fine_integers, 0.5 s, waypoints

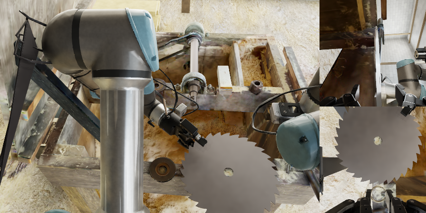R 270 -281 161, 1 0 -100, 100 -1 1, 29. L 364 -72 3, -61 -79 -10, -10 -5 99, 64. Camera -111 3 753, 65 9 -75, 9 -100 -4
26962,-28077,16115,22329,22033,95,2903,36445,-7187,258,15897,-5864,-4542,6447

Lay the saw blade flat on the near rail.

27802,-20967,6115,22313,22078,76,1729,41236,-4729,2258,18113,-8344,-2840,6527
